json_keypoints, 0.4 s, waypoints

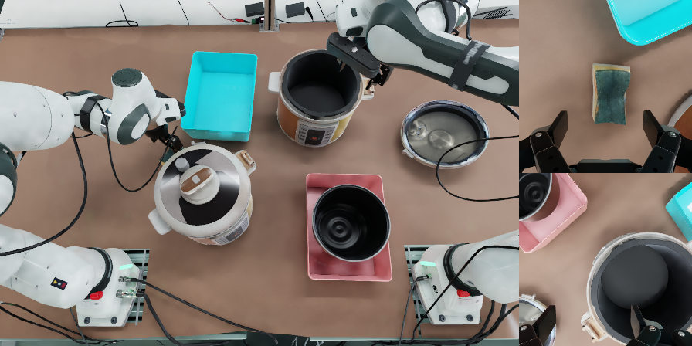R 452 -204 369, -2 1 -100, 68 74 -1, 83. L 403 363 82, -6 3 -100, -49 -87 0, 84. Camera -35 32 1047, 33 1 -94, -1 -100 -2
{"right": {"points": [454.5, -205.2, 489.3, 417.4, -242.2, 369.8, 486.9, -166.5, 368.9]}, "left": {"points": [409.8, 359.4, 201.8, 376.9, 318.4, 82.1, 428.2, 408.4, 82.0]}}

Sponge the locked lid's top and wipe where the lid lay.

{"right": {"points": [454.4, -213.9, 492.1, 419.9, -252.9, 372.3, 488.4, -175.5, 372.0]}, "left": {"points": [410.2, 350.6, 192.6, 374.9, 311.3, 73.0, 427.6, 400.8, 73.1]}}
